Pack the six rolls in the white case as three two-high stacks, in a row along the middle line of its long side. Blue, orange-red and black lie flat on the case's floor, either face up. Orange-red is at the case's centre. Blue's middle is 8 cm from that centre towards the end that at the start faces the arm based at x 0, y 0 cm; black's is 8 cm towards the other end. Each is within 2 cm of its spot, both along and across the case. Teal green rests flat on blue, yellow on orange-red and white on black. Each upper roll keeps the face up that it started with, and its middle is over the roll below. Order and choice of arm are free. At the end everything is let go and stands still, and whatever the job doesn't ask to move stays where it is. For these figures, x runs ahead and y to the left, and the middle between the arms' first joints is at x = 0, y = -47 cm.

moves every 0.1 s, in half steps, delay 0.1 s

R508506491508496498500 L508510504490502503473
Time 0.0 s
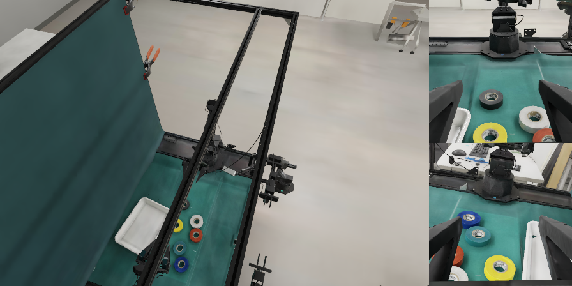C556 R463799394473504404405482526065 L434801314529503596596500471065

R519514481517492493500 L516520510483504505473
R531518473525486488500 L528530514473508508484
R540516466532484488500 L535532518468510510500
R547518468536482487500 L538536515462512512500
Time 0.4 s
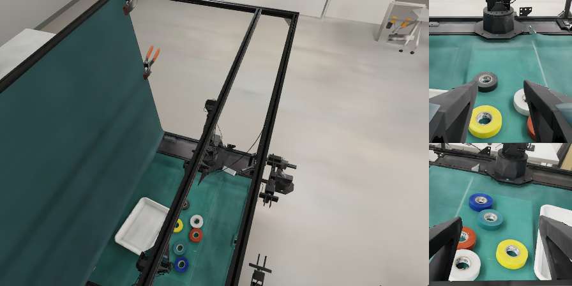C556 R467804391478517404403484519065 L437807315532516593595499468039

R548516472536482487500 L537536511462512512500
R550514480536484489500 L533536506462510514500
R550512486537484490500 L535536504462510514500
R550510492538484494500 L531536499463510516500
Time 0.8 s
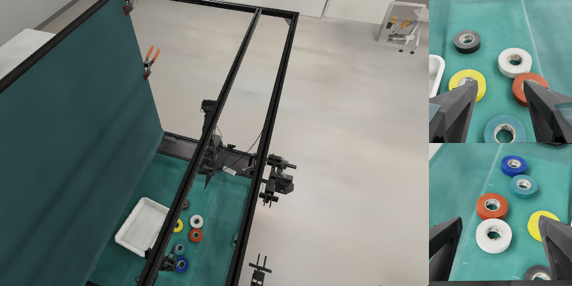C556 R475810388491542410401489505065 L443816316536541584592498462039

R550512499540484494500 L532532496465512515500
R550506505538484494500 L531530490465510515500
R551506509538484494500 L530528488466510517500
R550502513539486496500 L529526485466510517500
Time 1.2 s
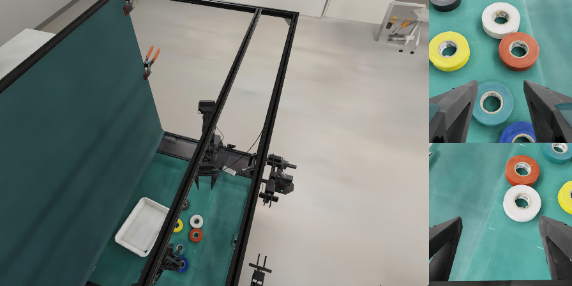C556 R484814388501564423400493493065 L448825315535564569590498457039

R550498518539486498500 L524526482466510517500
R548496525540486500500 L521522479466510517500
R545490528538486501500 L520520477466510519500
R552490538540484500500 L521514474466510519500
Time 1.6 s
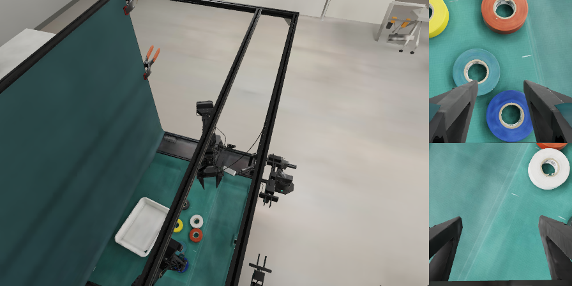C556 R491817392506582443401497486065 L452832310529582550588498452039

R556490545540480502500 L520514471467512521500
R565488553542478501500 L516514470467510521500
R500500500500500500500 L500500500500500500500
R500500500500500500500 L500500500500500500500
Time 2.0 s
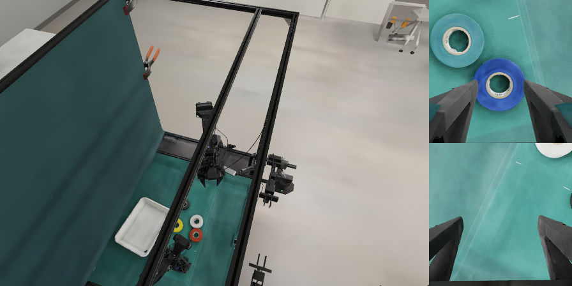C556 R491817395503591460401496484063 L455837305521593530584498447039

R496504489 L496498501
R497502497 L497500497
R499498498 L501490504
R499492498 L501488504
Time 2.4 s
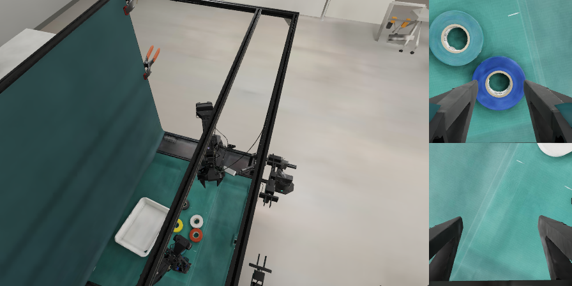C556 R491818394504592460401497484064 L454838305520594529585499447039

R499492498 L501488504
R499490498 L501488504
R499492498 L507490487498502501500
R499492498 L511490474493502504500
R499490498 L514500466487504511500
R499490498 L514510466481506514500
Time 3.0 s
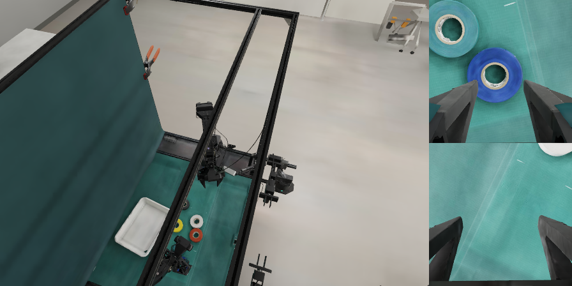C556 R491819394504592461401497484065 L455839301517595525584499446039

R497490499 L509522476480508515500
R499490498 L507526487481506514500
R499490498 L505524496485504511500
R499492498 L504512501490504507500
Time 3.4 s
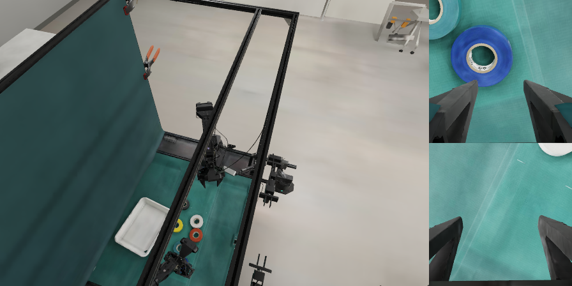C556 R491819394504592461401497484065 L456845297508599511583500444039

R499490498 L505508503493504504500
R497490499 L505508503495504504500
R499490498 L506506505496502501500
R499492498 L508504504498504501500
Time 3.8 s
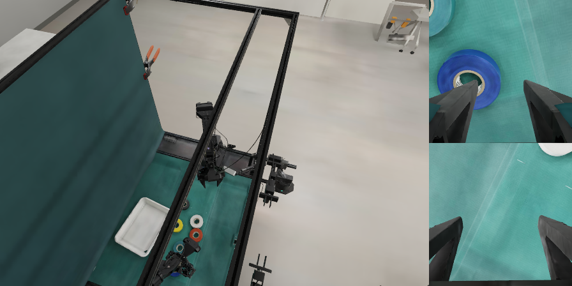C556 R491819394504592461401497484065 L456849296503600505582501442039

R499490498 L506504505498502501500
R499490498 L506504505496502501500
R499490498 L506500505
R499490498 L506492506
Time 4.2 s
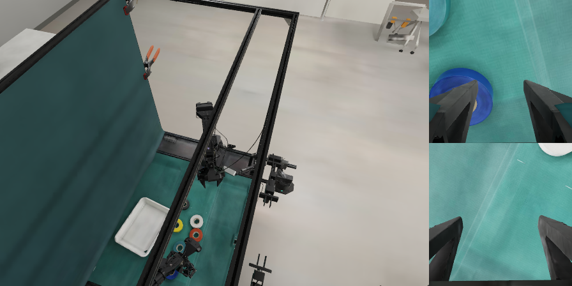C556 R491819394504592461401497484065 L456852296500600501581500441039

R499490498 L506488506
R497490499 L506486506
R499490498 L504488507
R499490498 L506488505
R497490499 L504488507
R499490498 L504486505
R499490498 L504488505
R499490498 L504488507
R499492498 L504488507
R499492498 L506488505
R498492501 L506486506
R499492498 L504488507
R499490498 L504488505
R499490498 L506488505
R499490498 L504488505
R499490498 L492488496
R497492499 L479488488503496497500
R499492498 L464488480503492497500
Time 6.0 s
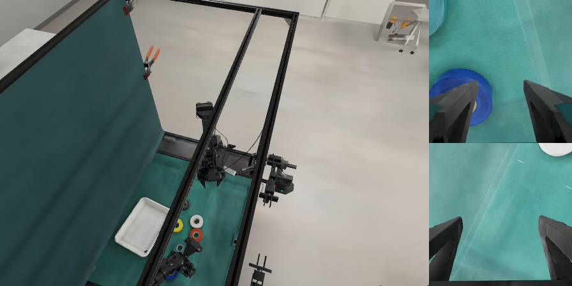C556 R491819394504592461401497484065 L455852295500600501581500441039

R499492498 L459490477502490499500
R497490499 L462492479502490499500
R500490500 L469494481501490497500
R501488497 L472496484501492497500
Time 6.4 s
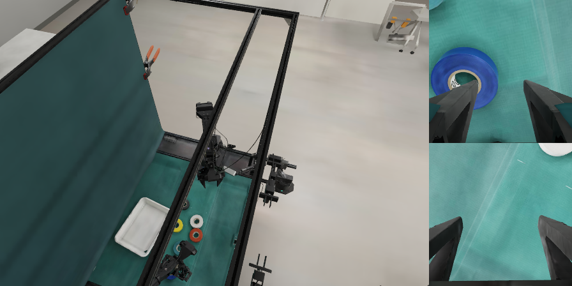C556 R491819394504592461401497484065 L450851292501600502583500444039

R499490498 L477496488502492499500
R497490499 L480496490502494499500
R499490498 L480496490
R499490498 L481496491499494498500
